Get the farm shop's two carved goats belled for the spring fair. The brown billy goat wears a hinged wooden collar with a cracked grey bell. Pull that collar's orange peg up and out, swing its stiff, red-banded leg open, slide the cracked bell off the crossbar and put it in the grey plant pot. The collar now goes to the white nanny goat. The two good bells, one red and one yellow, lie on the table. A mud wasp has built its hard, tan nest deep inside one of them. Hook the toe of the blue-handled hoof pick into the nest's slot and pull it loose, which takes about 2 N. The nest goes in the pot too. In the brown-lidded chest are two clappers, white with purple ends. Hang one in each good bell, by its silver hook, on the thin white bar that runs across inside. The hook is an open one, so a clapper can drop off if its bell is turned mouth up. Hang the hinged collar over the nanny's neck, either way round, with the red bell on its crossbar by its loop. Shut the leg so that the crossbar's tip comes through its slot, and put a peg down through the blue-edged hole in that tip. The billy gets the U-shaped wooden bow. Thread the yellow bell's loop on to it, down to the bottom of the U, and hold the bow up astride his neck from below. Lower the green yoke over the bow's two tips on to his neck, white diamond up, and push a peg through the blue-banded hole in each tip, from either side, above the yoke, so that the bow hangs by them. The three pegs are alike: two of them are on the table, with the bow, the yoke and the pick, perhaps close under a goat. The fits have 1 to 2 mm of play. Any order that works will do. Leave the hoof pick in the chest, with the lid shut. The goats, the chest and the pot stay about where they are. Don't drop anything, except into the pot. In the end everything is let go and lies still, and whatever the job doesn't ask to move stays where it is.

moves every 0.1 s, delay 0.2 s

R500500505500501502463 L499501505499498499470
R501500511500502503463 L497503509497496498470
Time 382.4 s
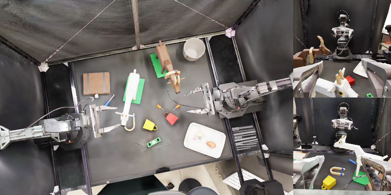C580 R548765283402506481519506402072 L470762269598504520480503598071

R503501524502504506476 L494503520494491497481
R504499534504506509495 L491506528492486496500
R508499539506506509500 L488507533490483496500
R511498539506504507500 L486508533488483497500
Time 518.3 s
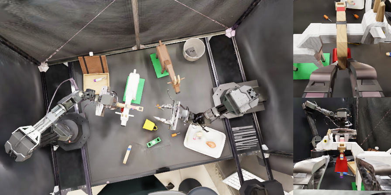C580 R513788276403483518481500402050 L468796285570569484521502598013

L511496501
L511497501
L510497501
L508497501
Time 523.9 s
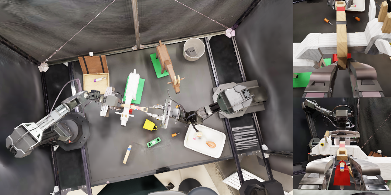C580 R502787278404480518481501402025 L473797284571569485522499598013

R490521503
R489520502
R486519503
R485517503
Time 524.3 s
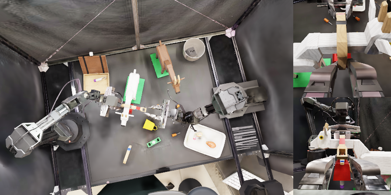C580 R499794279404481518481501402025 L473797284571569484522499598013

R484515504
R483513503
R484510504
R486508503
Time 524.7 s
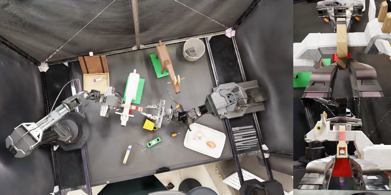C580 R493800280404481518481501402025 L473797284571569484522500598013

R488506503
R489504502
R489504502
R490503502
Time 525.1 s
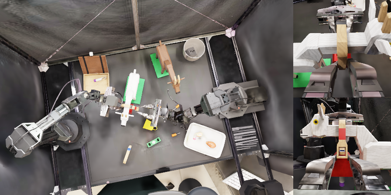C580 R489802281404480518481501402025 L473797284571569484522500598013

R493502502
R494502501
R493502502
R493501501
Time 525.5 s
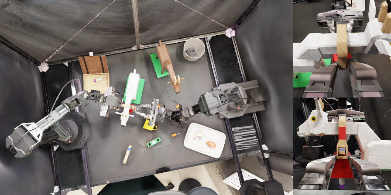C580 R486803281404480518481501402025 L473797284571569484522500598013

R494501501
R495500501
R497501500
hold
